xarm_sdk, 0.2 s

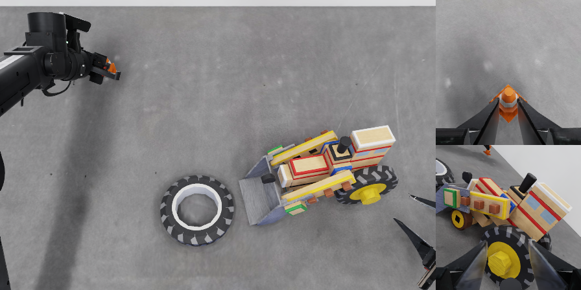R 223 -298 147, 72 65 -25, 67 -53 52, 39. L 590 259 65, 65 -29 -71, -40 -92 0, 17. Camera -3 2 716, 51 0 -86, 1 -100 1
right.set_servo_cartesian([222.7, -298.3, 147.4, 115.6, -54.9, 110.9])
right.set_gripper_position(380)
left.set_servo_cartesian([589.8, 259.0, 65.2, 179.9, -45.2, -23.6])
left.set_gripper_position(169)

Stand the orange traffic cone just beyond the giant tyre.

right.set_servo_cartesian([222.7, -298.4, 147.2, 115.6, -54.8, 110.9])
right.set_gripper_position(378)
left.set_servo_cartesian([557.5, 253.2, 75.2, 180.1, -45.4, -24.8])
left.set_gripper_position(0)
